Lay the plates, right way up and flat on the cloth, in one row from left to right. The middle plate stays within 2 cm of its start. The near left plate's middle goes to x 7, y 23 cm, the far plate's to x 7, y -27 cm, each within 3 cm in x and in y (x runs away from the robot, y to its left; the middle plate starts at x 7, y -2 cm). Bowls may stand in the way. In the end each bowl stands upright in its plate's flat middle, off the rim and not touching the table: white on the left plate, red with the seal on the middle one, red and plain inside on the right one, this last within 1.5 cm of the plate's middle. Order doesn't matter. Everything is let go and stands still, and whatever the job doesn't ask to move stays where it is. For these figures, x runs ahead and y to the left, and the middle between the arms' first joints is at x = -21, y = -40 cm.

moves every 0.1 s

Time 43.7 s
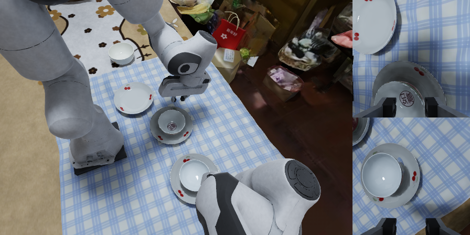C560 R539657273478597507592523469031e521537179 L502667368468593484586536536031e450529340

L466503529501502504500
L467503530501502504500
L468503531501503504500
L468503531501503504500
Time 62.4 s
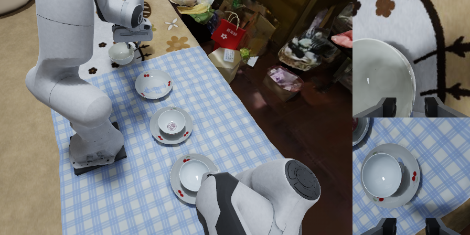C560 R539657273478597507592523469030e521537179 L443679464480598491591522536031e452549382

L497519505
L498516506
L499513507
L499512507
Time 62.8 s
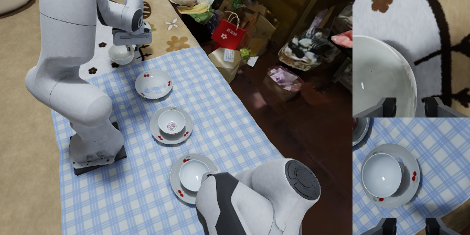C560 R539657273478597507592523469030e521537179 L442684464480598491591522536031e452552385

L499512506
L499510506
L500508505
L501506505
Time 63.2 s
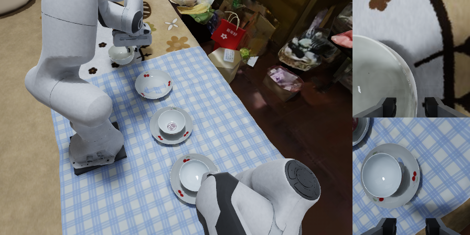C560 R539657273478597507592523469030e521537179 L442686464480598491591522536031e452553386

L501504505
L501503505
L501503505
L501503504
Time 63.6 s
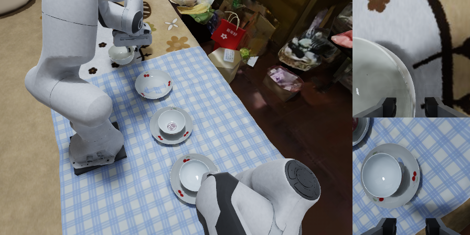C560 R539657273478597507592523469030e521537179 L442686465480598492591521536031e453553386

L500503503
L500502501
hold
hold
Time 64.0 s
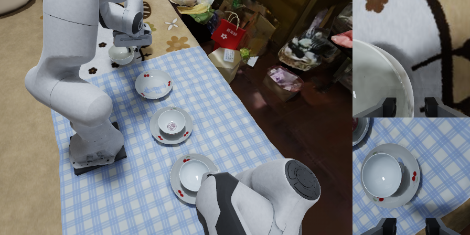C560 R539657273478597507592523469030e521537179 L442687466480598493591521536031e453554387

hold
hold
L500499500500499500470
L500499500500499500470
L500499500500500500486
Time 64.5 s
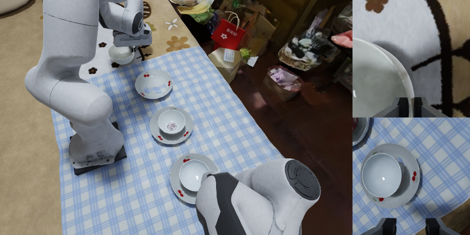C560 R539657273478597507592523469030e521537179 L442687466481598493591521536003e453554387

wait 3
L500479499
L500459499
L511442486
L522430472
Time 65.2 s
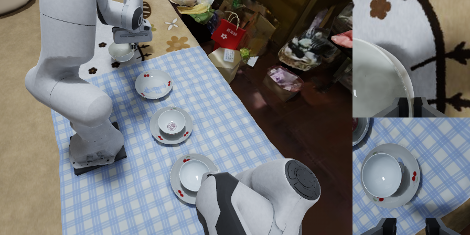C560 R539657273478597507592523469030e521537179 L444680467482598493591519536003e452551384

L519442470
L513461471
L502480477
L494492483499499504497
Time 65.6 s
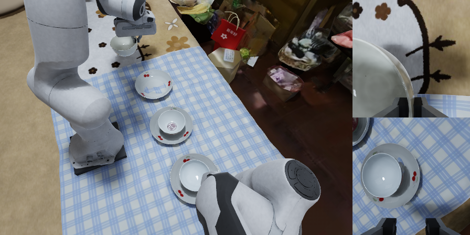C560 R539657273478597507592523469030e521537179 L450669463484599493592517535003e450543375

L491496487499499504497
L492495490499499504497
L496493492500500503497
L499492494
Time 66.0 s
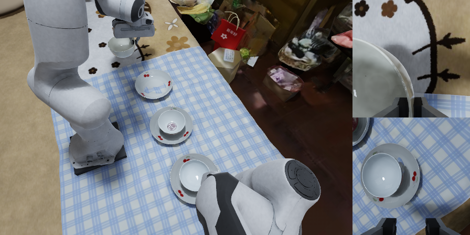C560 R539657273478597507592523469030e521537179 L447669460481598492591521536003e450543375

L502493496
L501495497
L500498499
hold
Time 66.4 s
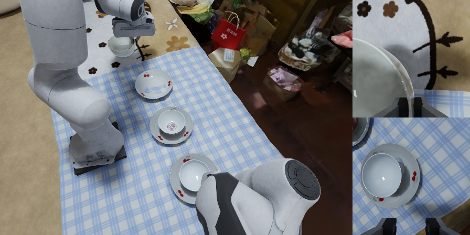C560 R539657273478597507592523469030e521537179 L448667459481598492591520536003e450541373

L499502501
L499502502
L500502502
L500502502
L500502502
L500502502
L500502502
L500502502
L509502492
L517502482
L526502473
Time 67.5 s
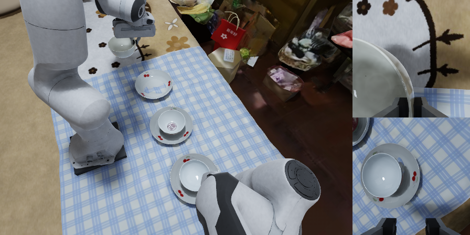C560 R539657273478597507592523469030e521537179 L449668457480598492591521535003e450541372

L532500466
L534497463
L533494462
L532493462
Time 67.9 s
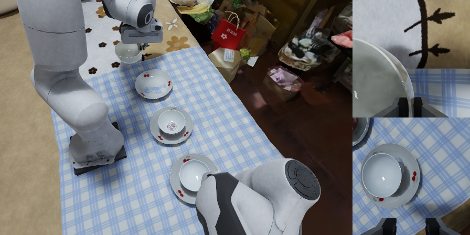C560 R539657273478597507592523469030e521537179 L459670448479597491591523535003e452539368

L530493462
L530493462
L530494462
L530494462
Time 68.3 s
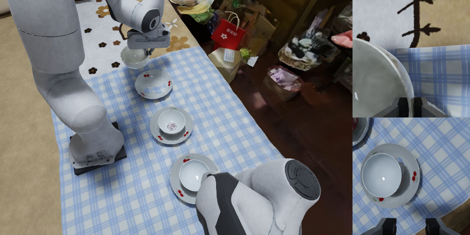C560 R539657273478597507592523469030e521537179 L468669438479597491591523535003e452536363

L531494462
L530495462
L530496462
L530503462
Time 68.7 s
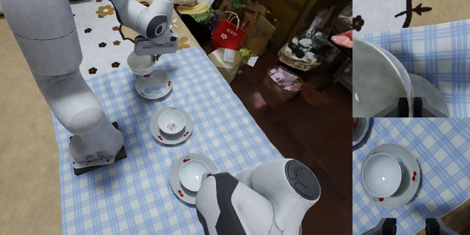C560 R539657273478597507592523469030e521537179 L476669429479597491591523535003e452535359

L530509462
L529513464
L524512470
L517517479
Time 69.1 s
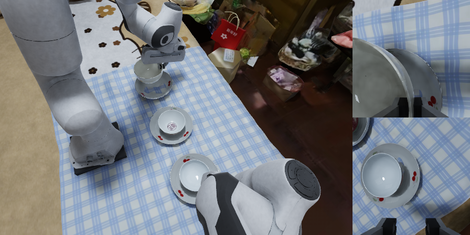C560 R539657273478597507592523469030e521537179 L484672419479598492591522534003e454534357

L511521487
L508524492
L507525494500497499497
L508523494499497499497
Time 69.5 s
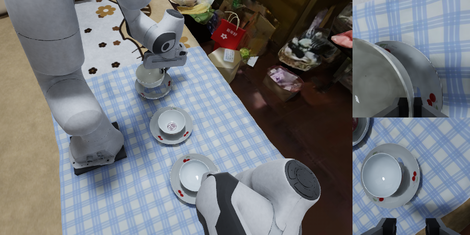C560 R539657273478597507592523469030e521537179 L486677416479598493592522534003e457536358

L508520495499497498497
L509516496499497498497
L509514497500497498497
L509514498500497498497
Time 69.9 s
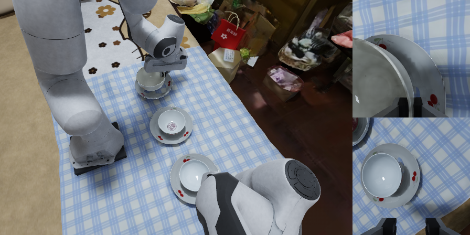C560 R539657273478597507592523469030e521537179 L486681415479597493592522534003e460538360

L509514498500497498497
L509512498499497498497
L508510499499497498497
L508507500499497498497
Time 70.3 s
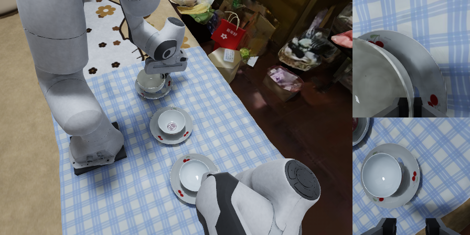C560 R539657273478597507592523469030e521537179 L486683414479597493591523534003e462539360

L508506501500497498497
L508505501500497498497
L508505501500497498497
L507505501499497498497
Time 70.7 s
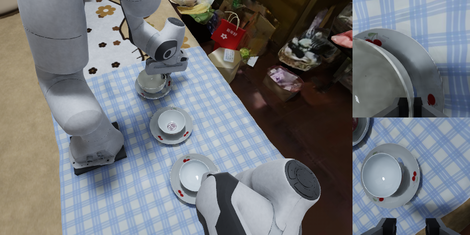C560 R539657273478597507592523469030e521537179 L487684414480598493591522535003e462539360

L505504501
L502503501
hold
L498499501
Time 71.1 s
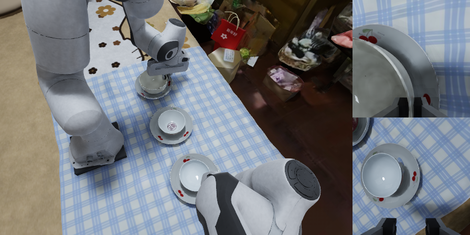C560 R539657273478597507592523469030e521537179 L489685414481598492591521537003e463540361

L498499501
L498499501
L498499501
L498499501
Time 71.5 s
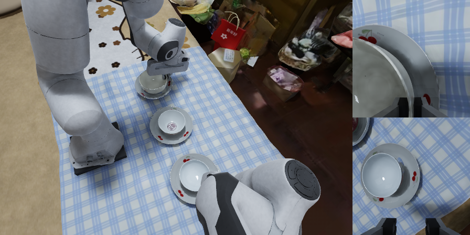C560 R539657273478597507592523469030e521537179 L489685414481598492591521536003e463540361

L498499500
hold
hold
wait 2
L500499499500500500527
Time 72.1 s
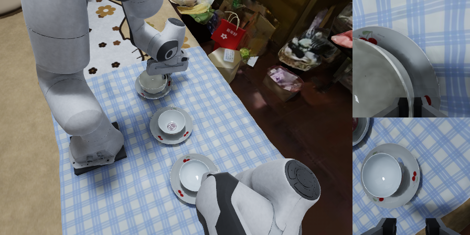C560 R539657273478597507592523469030e521537179 L488685414481598492591521536006e463540361

L500499499500500500527
L500499499500500500522
hold
hold
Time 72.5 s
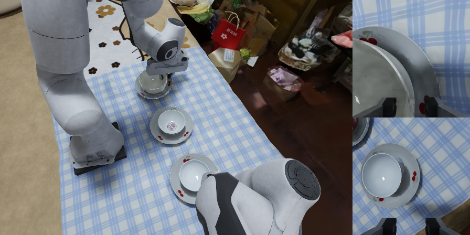C560 R539657273478597507592523469030e521537179 L488685414481598492591521536030e463540361

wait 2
L504476500
L509454502
L510433503
L510420503
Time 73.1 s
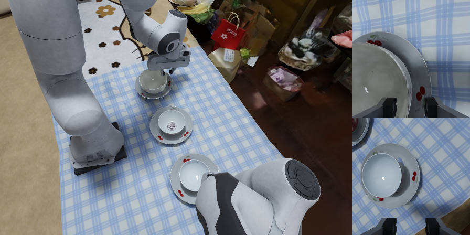C560 R539657273478597507592523469030e521537179 L491675415482598490591520536030e458536357

L505438502
L500462500502500502500
L496486499502500503500
L494501498502500505500
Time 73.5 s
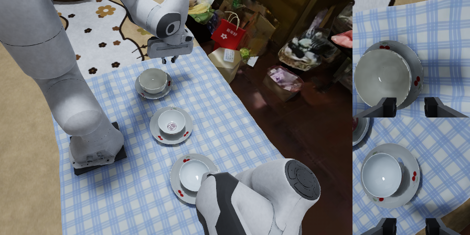C560 R539657273478597507592523469030e521537179 L493661416485598491592517535030e448531351

L494507497502499505500
L495506498502499505500
L497504499502499503500
L499503501
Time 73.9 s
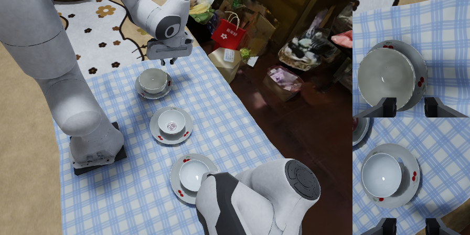C560 R539657273478597507592523469030e521537179 L492662415482598492591520536030e448531350

L500502502
L500501503
L501501503
L501500502
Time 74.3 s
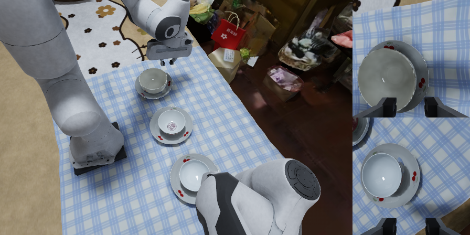C560 R539657273478597507592523469030e521537179 L491662415481598492591521536030e449531351

L502500502
L501500502
hold
hold
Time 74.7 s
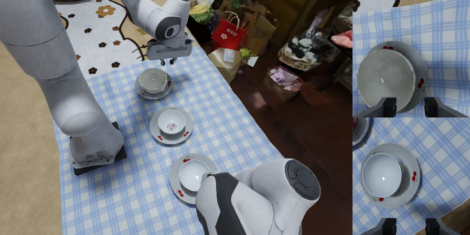C560 R539657273478597507592523469030e521537179 L492662415481598493591520537030e449531351

hold
hold
hold
hold
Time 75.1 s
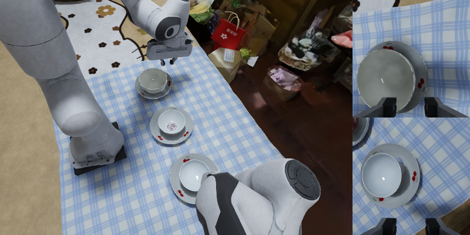C560 R539657273478597507592523469030e521537179 L492662415481598493591520537030e449531351

hold
hold
hold
hold
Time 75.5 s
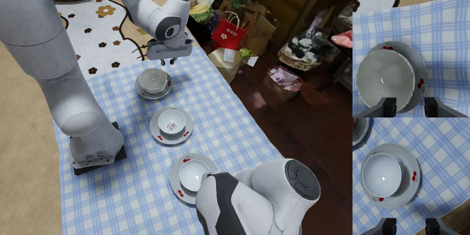C560 R539657273478597507592523469030e521537179 L492662416481598493591520537030e449531351

hold
hold
hold
hold
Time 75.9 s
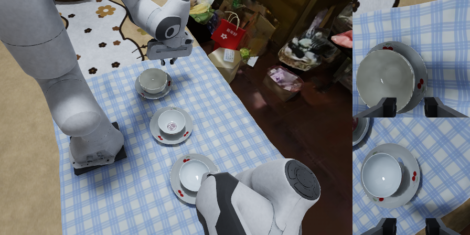C560 R539657273478597507592523469030e521537179 L492662416481598493591520537030e449531351

done
